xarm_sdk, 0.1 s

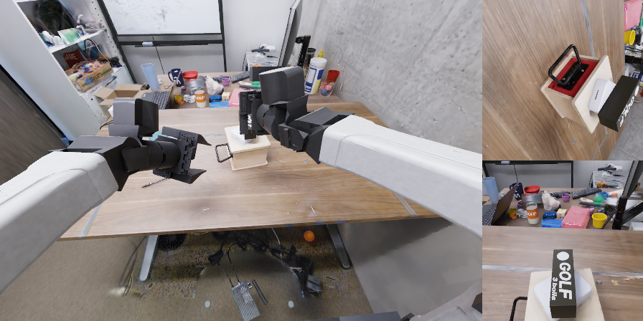R 488 -35 250, 94 11 -33, 10 -99 -4, 74. L 406 115 207, 68 -30 -67, 61 -27 74, 69. Camera 71 42 542, 69 -5 -73, -8 -100 -1
right.set_servo_cartesian([488.2, -34.9, 250.4, -172.4, -70.6, -1.4])
right.set_gripper_position(850)
left.set_servo_cartesian([405.7, 115.3, 207.1, 132.0, 0.2, 66.3])
left.set_gripper_position(790)

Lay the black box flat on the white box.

right.set_servo_cartesian([489.4, -34.1, 247.4, -173.1, -70.3, -0.5])
left.set_servo_cartesian([405.7, 115.2, 207.2, 132.0, 0.2, 66.4])
left.set_gripper_position(805)
